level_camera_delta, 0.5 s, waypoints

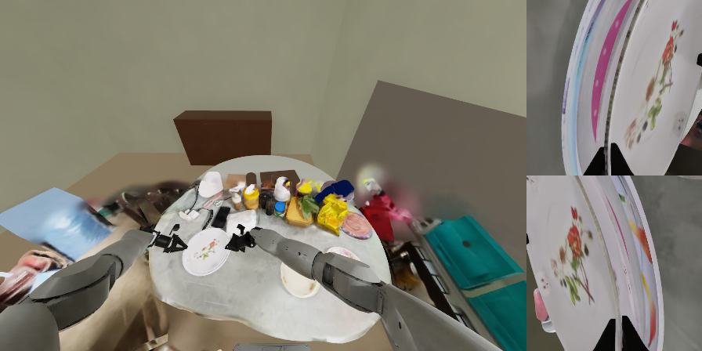R -200 829 370, -81 59 0, 59 81 -1, 4. L -430 826 366, 80 59 -1, 59 -80 -1, 3. Base. Camera 880, 0 64 77, 100 0 0

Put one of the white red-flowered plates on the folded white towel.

R502489499500500499496 L503491499500500500497 B500500500
